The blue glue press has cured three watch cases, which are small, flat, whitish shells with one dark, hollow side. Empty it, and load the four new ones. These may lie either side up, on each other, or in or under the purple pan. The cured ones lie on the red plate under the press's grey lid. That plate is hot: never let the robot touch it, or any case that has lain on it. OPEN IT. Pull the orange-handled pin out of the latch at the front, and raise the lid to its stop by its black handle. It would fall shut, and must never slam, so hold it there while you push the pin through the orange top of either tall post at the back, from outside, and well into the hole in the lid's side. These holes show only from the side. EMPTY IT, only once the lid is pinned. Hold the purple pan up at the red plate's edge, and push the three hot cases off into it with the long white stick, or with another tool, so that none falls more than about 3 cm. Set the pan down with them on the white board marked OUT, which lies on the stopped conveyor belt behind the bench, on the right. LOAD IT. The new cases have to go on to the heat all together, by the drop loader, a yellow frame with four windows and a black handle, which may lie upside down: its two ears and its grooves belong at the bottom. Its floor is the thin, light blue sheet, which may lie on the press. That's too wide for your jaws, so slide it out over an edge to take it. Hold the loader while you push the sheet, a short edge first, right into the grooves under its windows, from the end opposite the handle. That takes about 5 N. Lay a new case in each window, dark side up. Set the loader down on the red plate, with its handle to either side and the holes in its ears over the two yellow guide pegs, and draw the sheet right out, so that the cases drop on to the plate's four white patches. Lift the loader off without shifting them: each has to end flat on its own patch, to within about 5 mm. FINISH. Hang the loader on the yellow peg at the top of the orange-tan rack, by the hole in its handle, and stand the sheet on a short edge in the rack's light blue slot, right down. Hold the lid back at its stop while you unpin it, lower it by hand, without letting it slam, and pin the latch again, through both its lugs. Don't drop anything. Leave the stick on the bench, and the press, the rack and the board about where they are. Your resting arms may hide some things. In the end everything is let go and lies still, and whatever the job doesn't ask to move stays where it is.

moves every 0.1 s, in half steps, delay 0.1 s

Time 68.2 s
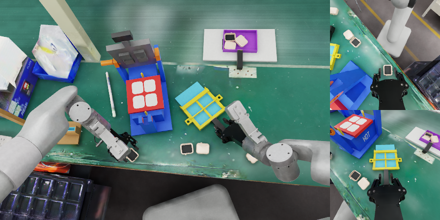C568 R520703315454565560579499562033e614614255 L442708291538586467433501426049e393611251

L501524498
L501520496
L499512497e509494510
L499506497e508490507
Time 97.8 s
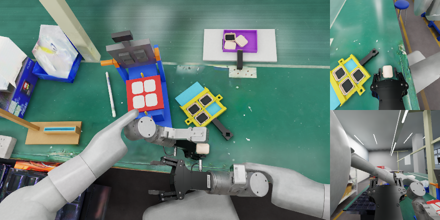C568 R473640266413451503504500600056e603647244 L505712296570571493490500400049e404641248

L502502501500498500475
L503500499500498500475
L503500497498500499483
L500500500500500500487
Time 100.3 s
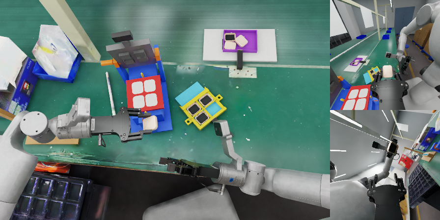C568 R478656277412454509458586528062e602645251 L466643299598514515515501401037e376629214

R483504534453476500500 L451432436511468457490
R482496532453476500500 L485502423510466461490
R481486529455476501500 L516560421509464463490
R486486521466480501500 L529578436504474470490
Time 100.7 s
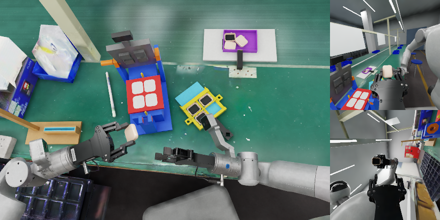C568 R474656284410457510456589488062e601646254 L461639286590483539540504408037e373629193

R492486512478486503500e497504501 L527564461501482479490e519542471
R496492505489494500500e498506495 L514532484500492489490e514532486
R499498504 L504510495
hold
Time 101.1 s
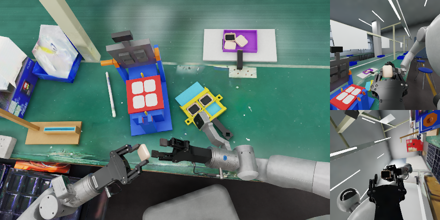C568 R473654285410457509456587477062e600647255 L465647280586475545547500412037e375633188

hold
hold
R494498498500500500494
R489494496500500500494
R481488493500500500495
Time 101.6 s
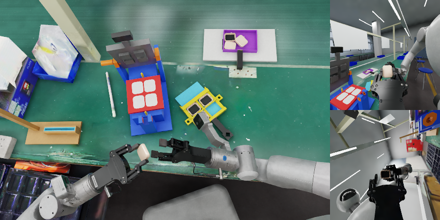C568 R472653285410457509456587476058e600647254 L465647281586474545547500412037e375633187

R477486492
R476482491502500501500
R474482491
R479486493e488518492
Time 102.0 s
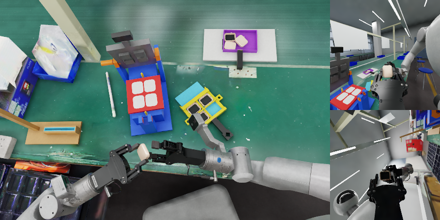C568 R468651283410457509456587477057e598649254 L465647281585474545547500412037e375633188

R485488495e489518490
R492494497502500501474
R497498497502500501474
R500500500502500501482
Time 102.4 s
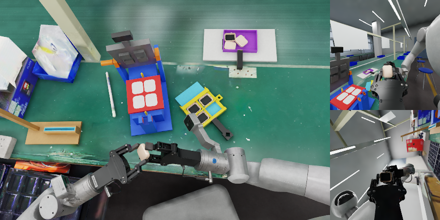C568 R466649283410457508456587477044e597651253 L465647281585474545547500412037e375633188

R500502500502500501487
R500502500500500500487
R500500500500500500487
hold
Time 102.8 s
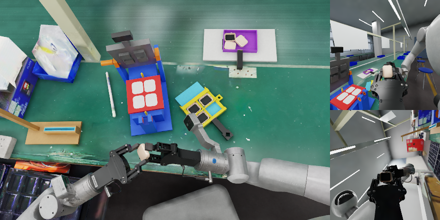C568 R466649283410456508456587478044e597651253 L465647281586474545547501412037e375633188

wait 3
L500500500500500500514
L500500500500500500514
L500500500500500500511
hold
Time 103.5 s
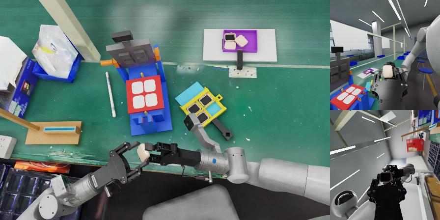C568 R466649283410456508456587478044e597651253 L465647281585474545547500412049e375633187

hold
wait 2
R514512507 L473484486
R530522517501500498490 L447466470
R543542534514500478490 L461476480
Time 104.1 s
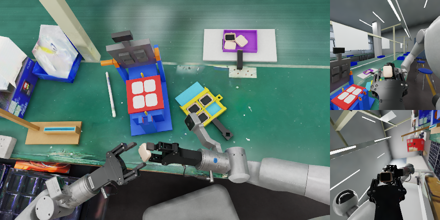C568 R468651284410456508456587477044e599648254 L459643278585474545547500412049e374630186

R548554545524498462490 L488494492
R548554551531498454490
R544550550532498452490
R545546548531498454490
